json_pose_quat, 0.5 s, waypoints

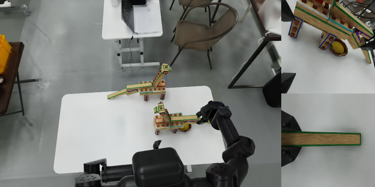R 455 -379 88, -1 22 -98, -100 -2 0, 31. L 284 -117 107, 66 -38 -65, -75 -40 -53, 102. Camera 7 38 1464, 45 -2 -89, -7 -100 -1
{"right": {"position": [0.455, -0.379, 0.088], "rotation": [0.076, -0.710, 0.696, 0.079], "gripper": 0.031}, "left": {"position": [0.284, -0.117, 0.107], "rotation": [0.051, -0.725, 0.545, -0.417], "gripper": 0.102}}

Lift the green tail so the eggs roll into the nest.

{"right": {"position": [0.454, -0.387, 0.102], "rotation": [0.006, -0.714, 0.700, 0.008], "gripper": 0.000}, "left": {"rotation": [0.050, -0.726, 0.545, -0.417], "gripper": 0.101}}
